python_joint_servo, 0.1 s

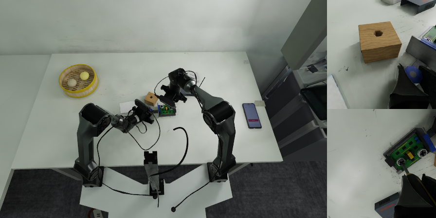R joints 30 112 -91 0 70 -115, 349 -92 118, 7 4 -100, 56 83 7, 23. L joints -36 115 -37 6 -43 -1, 344 29 19, 65 -56 -52, -65 -76 0, 24. Camera -189 -16 972, 49 -3 -87, -3 -100 1
right.servo_j([0.529, 1.960, -1.589, 0.000, 1.217, -2.013])
right.gripper.move(0.023)
left.servo_j([-0.625, 2.003, -0.643, 0.099, -0.759, -0.022])
left.gripper.move(0.024)

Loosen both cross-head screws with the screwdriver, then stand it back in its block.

right.servo_j([0.526, 1.944, -1.599, -0.001, 1.236, -2.004])
right.gripper.move(0.000)
left.gripper.move(0.000)
